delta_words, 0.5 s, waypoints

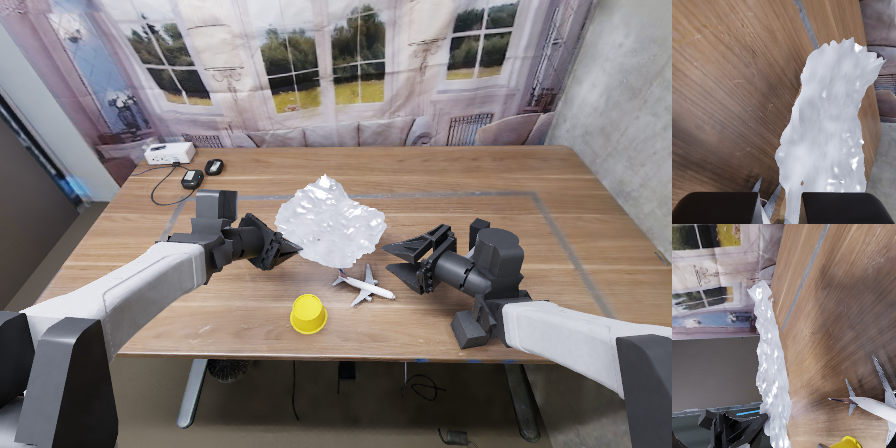R 96 499 378, -66 25 71, 21 97 -15, 50. L -88 513 416, 46 62 64, 45 -78 43, 2. Camera 645, -1 73 69, 100 2 0

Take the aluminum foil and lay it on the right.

R left 18 down 13 away 16 tipaway 0 L right 3 near 1 cw 1 close 2
